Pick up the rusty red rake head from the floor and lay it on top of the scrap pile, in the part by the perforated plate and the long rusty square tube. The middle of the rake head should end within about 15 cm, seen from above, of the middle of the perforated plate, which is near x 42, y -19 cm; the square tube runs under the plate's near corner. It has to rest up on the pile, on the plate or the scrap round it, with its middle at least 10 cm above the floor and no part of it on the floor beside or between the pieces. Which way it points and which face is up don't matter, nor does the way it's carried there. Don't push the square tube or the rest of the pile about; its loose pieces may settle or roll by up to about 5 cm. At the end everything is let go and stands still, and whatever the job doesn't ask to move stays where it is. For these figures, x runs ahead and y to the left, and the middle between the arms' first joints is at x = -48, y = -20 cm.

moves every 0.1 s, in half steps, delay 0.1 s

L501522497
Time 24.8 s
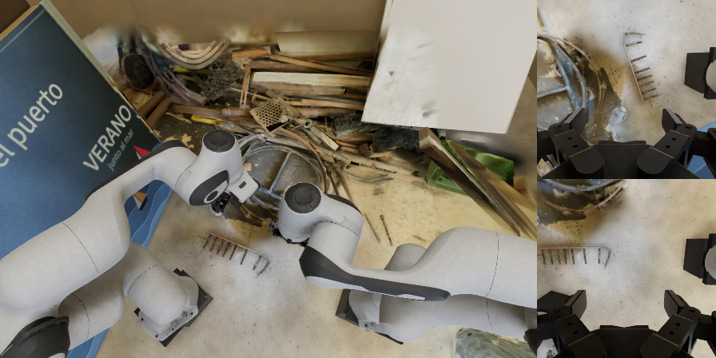C561 R520711311501600502592500462085e628629262 L474712344500600502434501425085e398629253

L501542495
L505576492502496503500
L507592491506494506500
L508614490508492509500
L506624490511488510500
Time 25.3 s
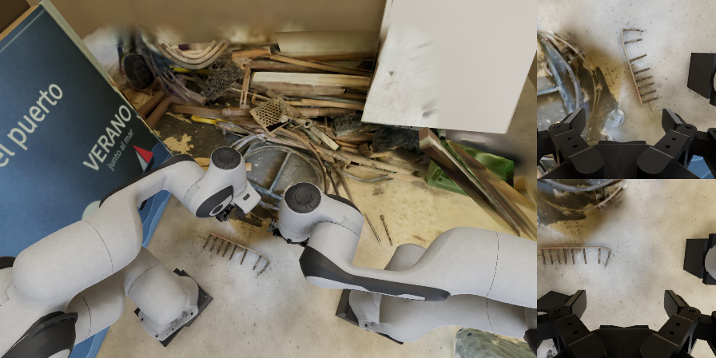C561 R520711311501600502592500462085e628629262 L474732342496600504437501422085e404627257

L505628492509488511500
L506626494510488513500
L507626496510488513500
L506628494510488513500
L506628494511486514500
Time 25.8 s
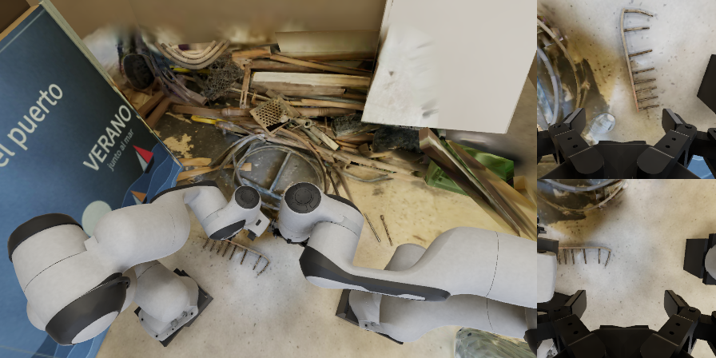C561 R520711311501600502592500462085e628629262 L475766338484598511446500416085e424623278

L505626497511486514500
L510628501510486517500e582554698
L508640498511482519500e587582695
L506636499511482519500e593598661
L506622503511486519500e592600615
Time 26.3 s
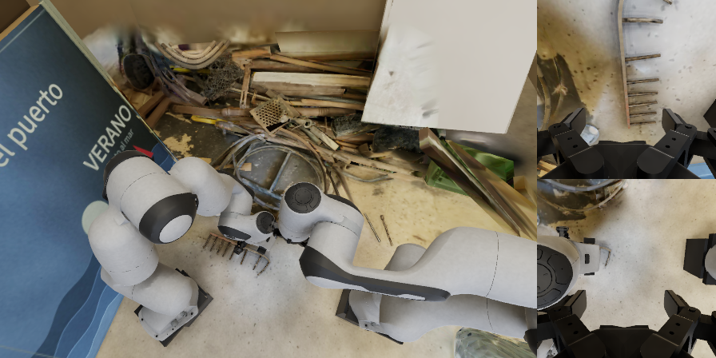C561 R520711311501600502592500462085e628629262 L475797336467593514459499409085e445633313

L506582506507492512500
L504550507504496502500
L499520505
L497510499
hold
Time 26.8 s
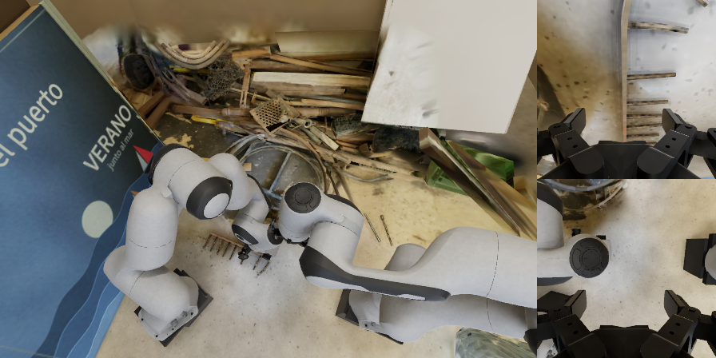C561 R520711311501600502592500462085e628629262 L475810336462591515463500407085e456646328

hold
hold
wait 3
L493510504501500502495
L490520506501500502495
L488532507500502500482
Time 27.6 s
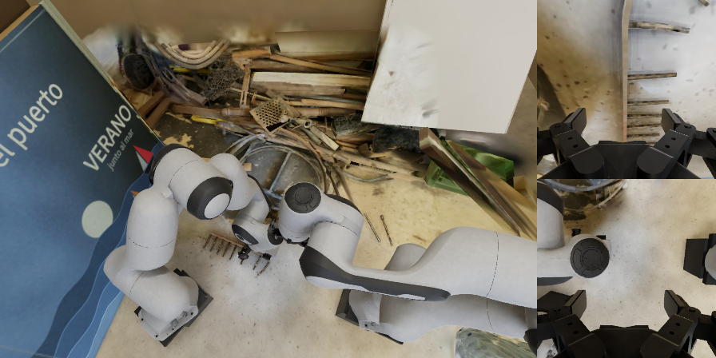C561 R520711311501600502592500462085e628629262 L474811337461591516463500407080e457648329

L492536507500502500486
L492534507500500500473
L499534505500500500482
L502530503500502500471
L501526502500502500478
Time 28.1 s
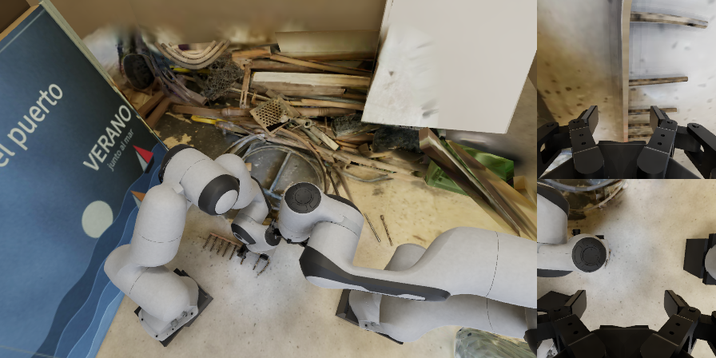C561 R520711311501600502592500462085e628629262 L472820338461591516462500408049e460654333

L503518501500500500472
L501512502500500500481
L501508502499500498464
L500504500499500498469
L502502499500500500478
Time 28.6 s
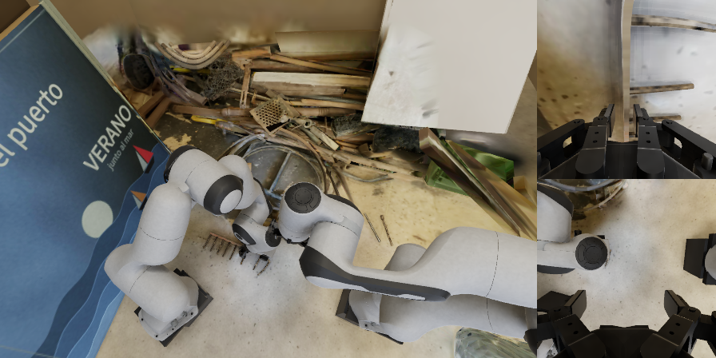C561 R520711311501600502592500462085e628629262 L472822338461591516462500408013e462657334

L502502499500500500487
L502502499500502500494
L502502499500500500494
L502502499500500500494
hold
L500488500
L500474500
L500444504500504500494
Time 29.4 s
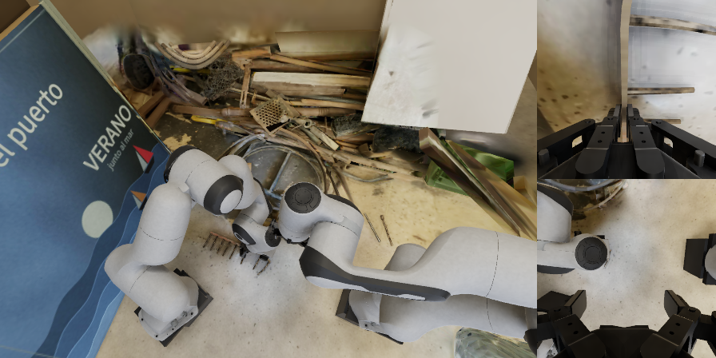C561 R520711311501600502592500462085e628629262 L473821338461591516462500408006e460653332

L499422510500506500494
L499400526501520502494
L501394537500534504494
L506390561503544505494
L509392578503550505494
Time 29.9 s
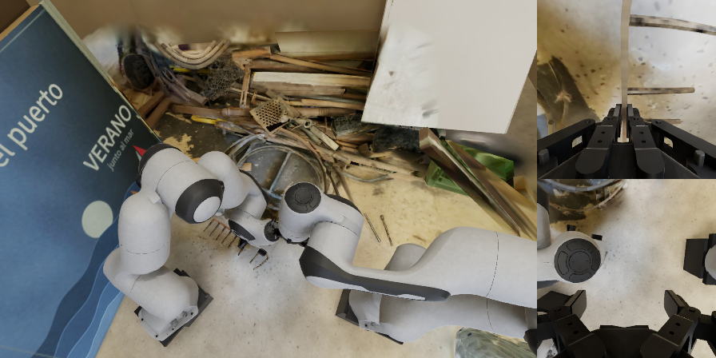C561 R520711311501600502592500462085e628629262 L475797346465590526439500420006e450638321

L511406598502548503494
L513416604500546504494
L517432611500542504494
L520436616504540502494
L521444622503538501494
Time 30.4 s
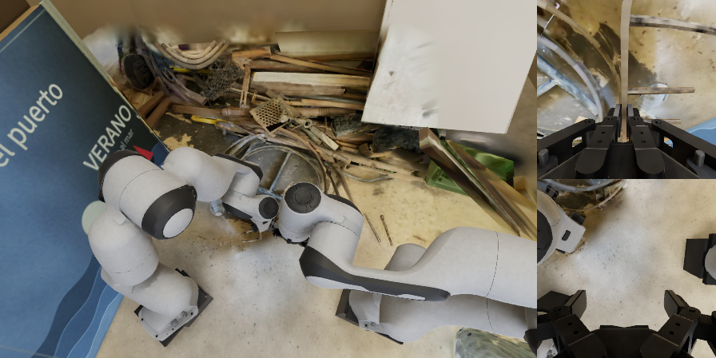C561 R520711311501600502592500462085e628629262 L480777374476588540412498453006e440630312

L519450623503536501494
L520456628504536502494
L524462627503536501494
L524468627503534501494
L522468631503532501494
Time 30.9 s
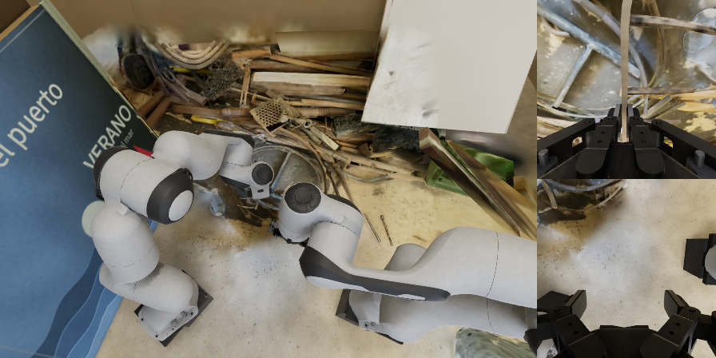C561 R520711311501600502592500462085e628629262 L487766407491587548401497486006e437634320

L525474632503532501494
L529476632503534501494
L526482634503534501494e498548564
L526484634503534501494e492556565
L527488633502532499494
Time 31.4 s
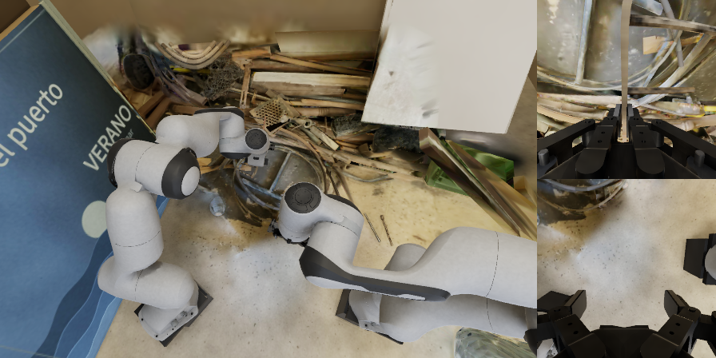C561 R520711311501600502592500462085e628629262 L494762441505586551402495518006e435646337

L527492635503530498494
L525500636502522499494
L527506635502512499494
L530510622
L524512611
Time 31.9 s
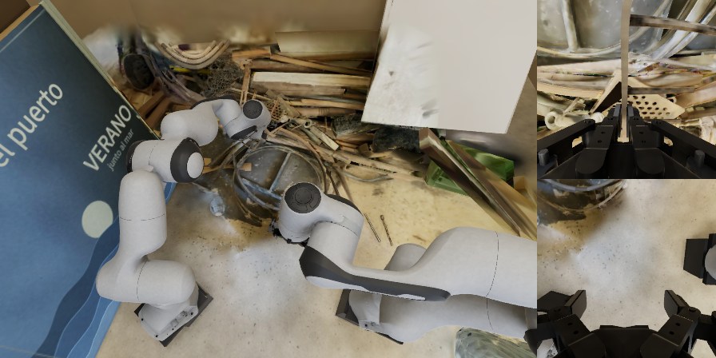C561 R520711311501600502592500462085e628629262 L500765474515585550406496534006e433669353

L516518590
L515520577
L510516552
L506510538
L501496521
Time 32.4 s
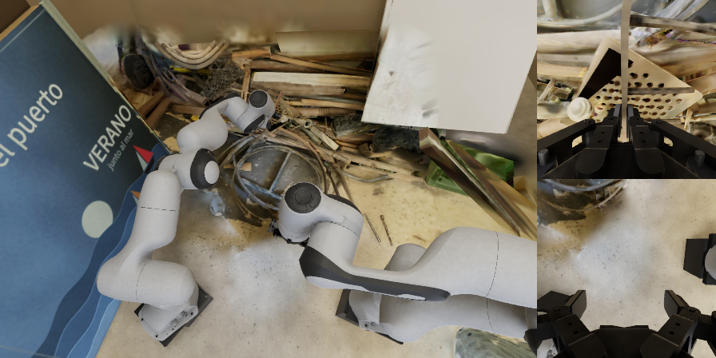C561 R520711311501600502592500462085e628629262 L504773490515585550406496534006e439692359

L499488510
L499486503
L498488504
L498488504
L498488504
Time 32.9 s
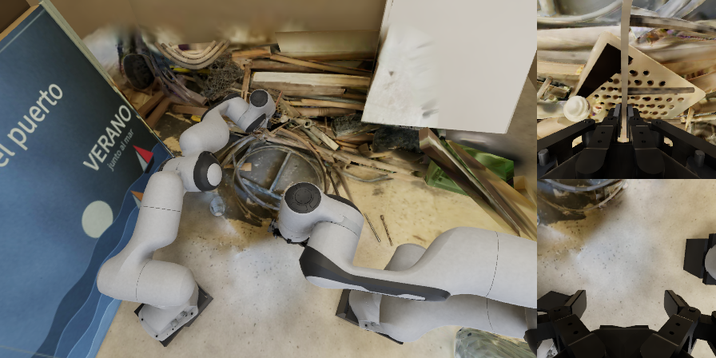C561 R520711311501600502592500462085e628629262 L504773491515585550406496534006e440695360

L497490502
L498498501
hold
hold
hold
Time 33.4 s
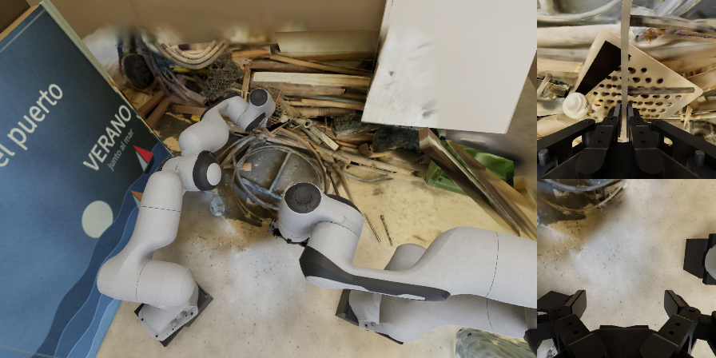C561 R520711311501600502592500462085e628629262 L503772491515585551406496534006e440695360

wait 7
L501510502
L505520504
L506532506
L506534506
L501526506
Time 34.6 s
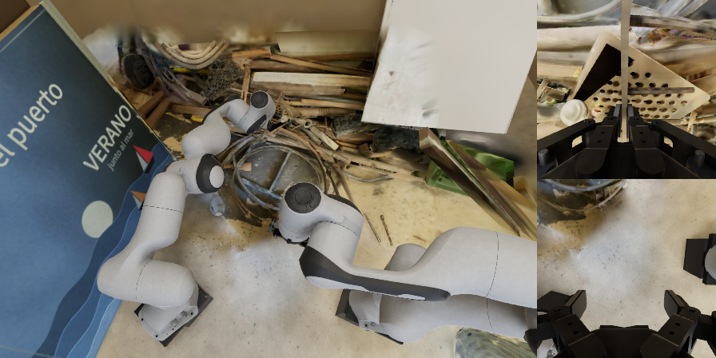C561 R520711311501600502592500462085e628629262 L505778492515585550406496534006e442700359

L500518504
L499512503
L501510502
L501508502
L501508502
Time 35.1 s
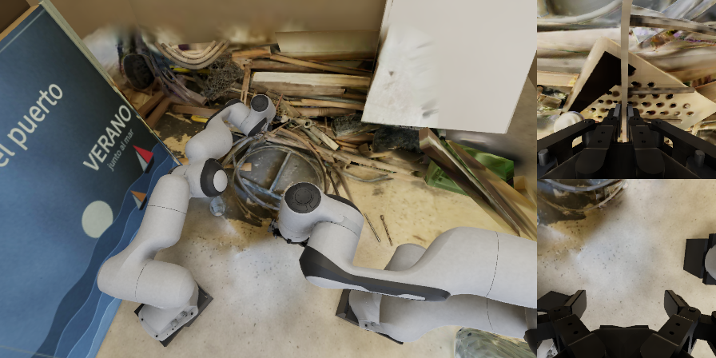C561 R520711311501600502592500462085e628629262 L505781492515585551406496534006e443705359

L500504500
hold
hold
L499504498
L499504498
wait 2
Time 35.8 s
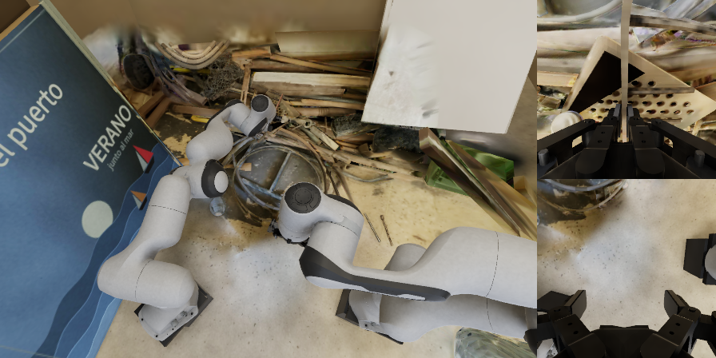C561 R520711311501600502592500462085e628629262 L505782492515585551406496534006e444706359

L499502498498498501514
L499502498498498501511
L499502498498498501518
L503498501500500500510
L500492500500500500507
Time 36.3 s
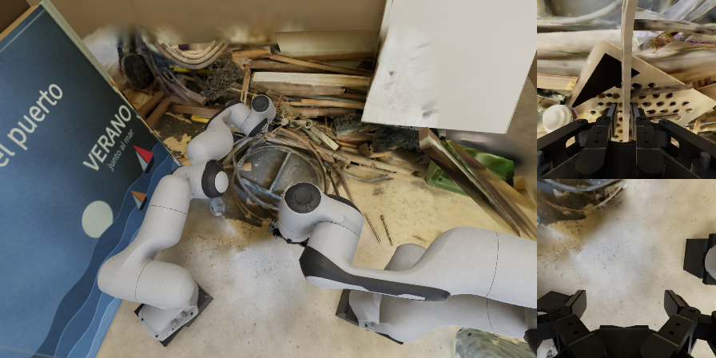C561 R520711311501600502592500462085e628629262 L505782492514585550406496533021e443704359

L499486498
L497466490
L494450482
L489432469501500502522
L486424457500500500522
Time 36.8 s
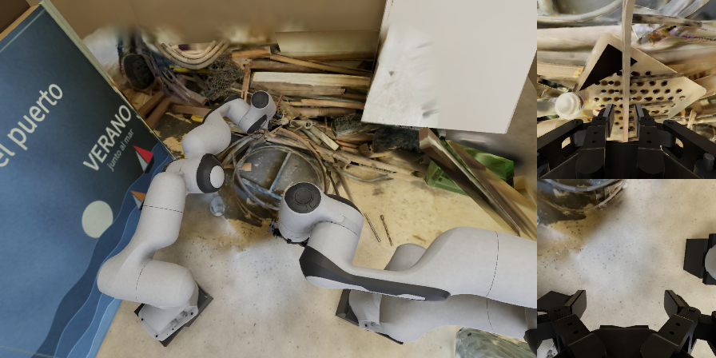C561 R520711311501600502592500462085e628629262 L504771490514585551406495533027e440693359

L487428450500500500540
L485436451500500500540
L492454458500500500540
L493466465500502500533
L496478477500500500524
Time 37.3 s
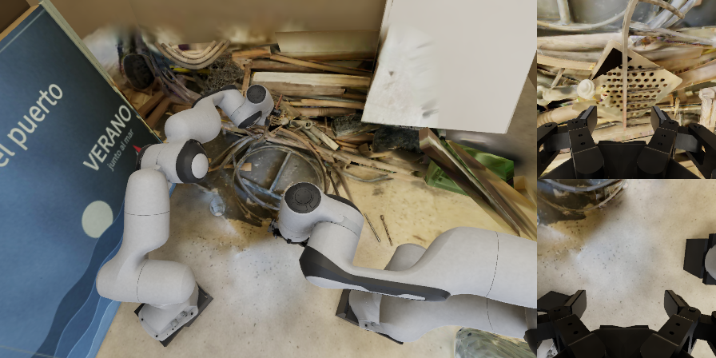C561 R520711311501600502592500462085e628629262 L501756479514585551406495533069e433671355

L495486484499500498516
L500494493500500500507
hold
hold
hold
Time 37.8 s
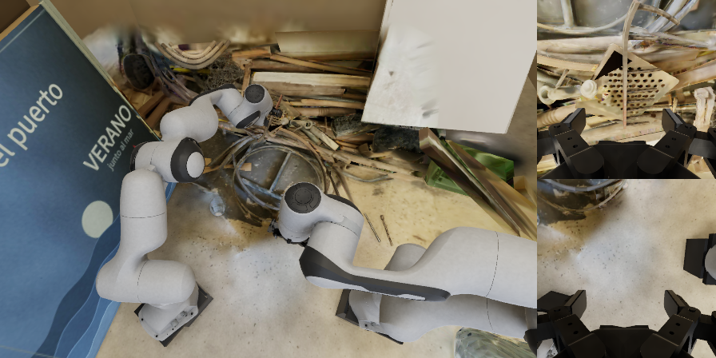C561 R520711311501600502592500462085e628629262 L500754478514585551406495533085e432667353

hold
hold
hold
hold
hold
hold
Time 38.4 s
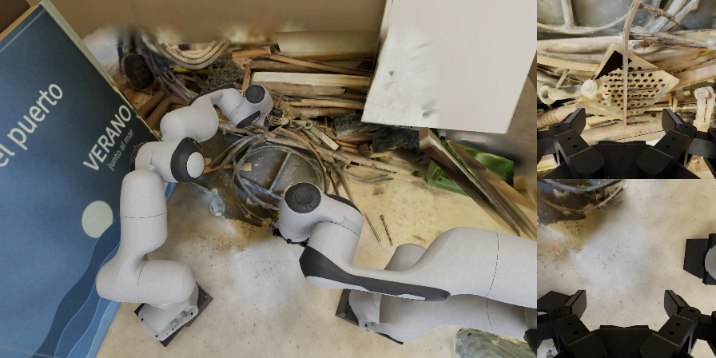C561 R520711311501600502592500462085e628629262 L501754478514585551406495533085e432667353

hold
hold
hold
hold
hold
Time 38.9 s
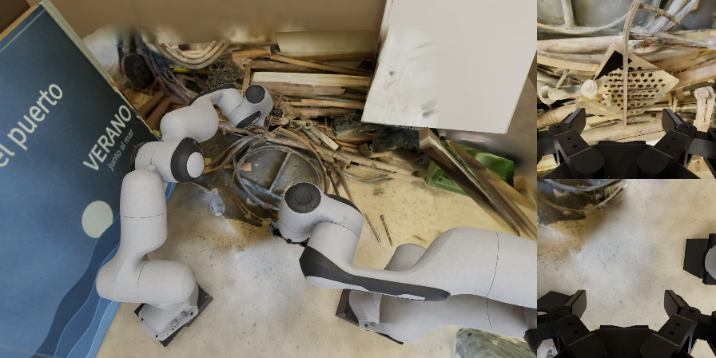C561 R520711311501600502592500462085e628629262 L501754478514585551406495533085e432667353

done
